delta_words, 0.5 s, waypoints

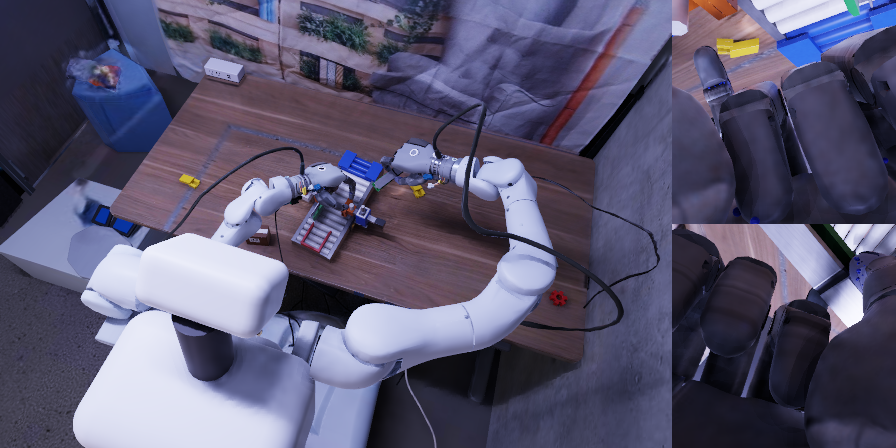R 152 985 748, -18 92 35, 60 38 -70, 19, tips -47 -150 237, -45 -179 238, -19 -136 143, 4 -133 146, 21 -137 140. L 33 1085 725, 31 95 -1, 43 -13 89, 21, tips -79 150 215, -78 180 215, -35 142 113, -14 142 110, 7 145 107. Camera 1221, 0 86 51, 100 0 0

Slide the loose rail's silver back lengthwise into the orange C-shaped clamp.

R left 38 up 3 near 19 tipaway 8 cw 2 tipleft 19 close 19m500500500 L right 0 tipaway 0 open 3t500501500i500499500m500500500
